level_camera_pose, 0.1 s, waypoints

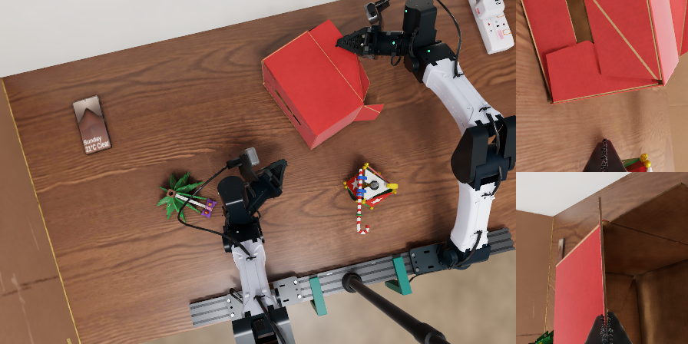R 211 875 442, -91 35 20, 39 88 25, 3. L 59 905 133, 61 36 71, 47 -88 5, 0. Camera 1043, 0 99 13, 100 0 0
R553719360409535520539588525003 L515726283561536571547412505000

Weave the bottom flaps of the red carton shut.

R549716360414543526550577539000 L516720278563535569551414496013
